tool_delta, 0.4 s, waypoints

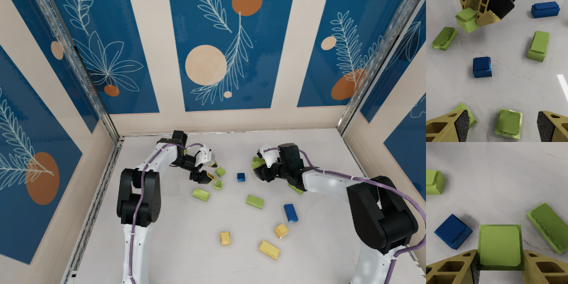R 172 745 536, -49 64 59, 77 0 64, 31. L -15 722 502, 86 51 -5, -6 1 -100, 56. Camera 814, -2 74 68, 100 3 0

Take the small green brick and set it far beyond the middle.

R529438501540502469469 L500503500499501498499
